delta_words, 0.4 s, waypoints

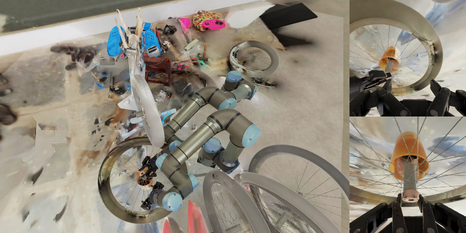R -200 1391 436, -70 65 -29, 38 0 -93, 39. L -146 1279 283, -47 84 27, -51 -1 -86, 87. Camera 1590, 0 86 52, 100 0 0

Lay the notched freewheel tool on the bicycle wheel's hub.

R down 3 tipaway 0 close 39 L right 0 tipaway 0 open 1
